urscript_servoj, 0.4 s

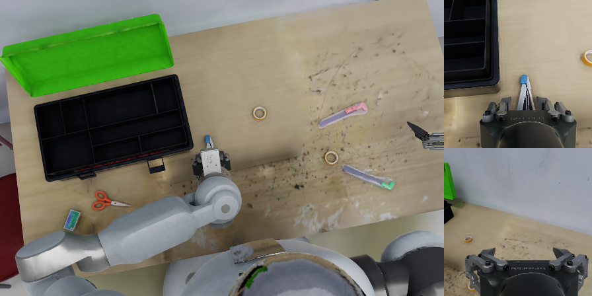R joints -108 65 84 113 15 -26 -66, 304 -453 255, 76 33 -57, 39 -92 -1, 102. L joints 44 -60 50 -105 -86 9 -73, 355 26 16, 51 -3 -86, -7 -100 0, 48. Camera 95 49 1343, 20 -4 -98, -21 -98 0
servoj([-1.8799, 1.1318, 1.4678, 1.9716, 0.2571, -0.4548, -1.1455]) # right
rq_move(0) # right
servoj([0.7677, -1.0443, 0.8801, -1.8275, -1.5060, 0.1638, -1.2824]) # left
rq_move(134) # left

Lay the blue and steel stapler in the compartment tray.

servoj([0.7716, -1.0416, 0.8828, -1.8293, -1.4955, 0.1542, -1.2761]) # left
rq_move(255) # left
